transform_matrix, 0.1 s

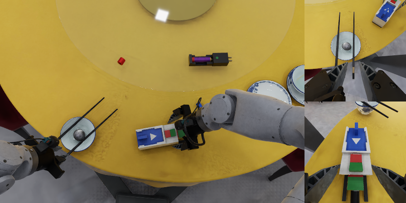R 321 -100 32, -14 57 -81, 97 25 1, 78. L 220 234 98, 28 -24 -93, -64 -77 0, 29. Camera 130 -48 940, 31 3 -95, 8 -100 0
right matrix: -0.205 0.969 -0.137 0.321 0.786 0.246 0.567 -0.100 0.583 0.008 -0.812 0.032; gripper: 0.078
left matrix: 0.714 -0.640 0.284 0.220 -0.594 -0.768 -0.239 0.234 0.371 0.002 -0.929 0.098; gripper: 0.029

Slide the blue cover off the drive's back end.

right matrix: -0.201 0.969 -0.143 0.320 0.786 0.247 0.567 -0.100 0.585 0.001 -0.811 0.032; gripper: 0.050
left matrix: 0.714 -0.640 0.285 0.220 -0.594 -0.768 -0.239 0.234 0.372 0.001 -0.928 0.098; gripper: 0.030
